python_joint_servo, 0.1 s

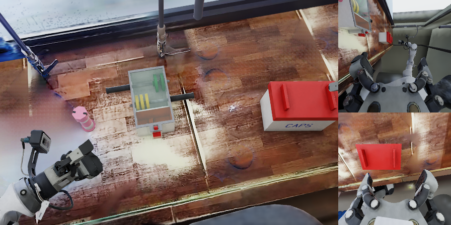R joints 90 -19 -77 -98 17 24 71, 425 -490 236, 34 -7 -94, -20 -98 0, 119. L joints -38 -7 55 -118 -77 -24 -28, 392 159 251, 42 -90 -8, 0 -9 100, 120. Camera 188 38 898, 37 -8 -92, -21 -98 0
right.servo_j([1.566, -0.327, -1.341, -1.704, 0.295, 0.417, 1.236])
right.gripper.move(0.119)
left.servo_j([-0.658, -0.130, 0.955, -2.052, -1.338, -0.419, -0.490])
left.gripper.move(0.120)

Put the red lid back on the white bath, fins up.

finish()
